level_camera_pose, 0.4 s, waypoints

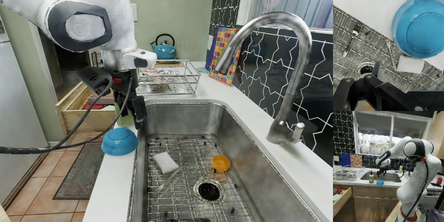R -99 283 467, 7 100 4, -60 1 80, 89. Camera 369, 1 46 89, 100 -2 0
R475571367507600504440501580089

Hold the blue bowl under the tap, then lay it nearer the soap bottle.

R464570368500600500438500579089
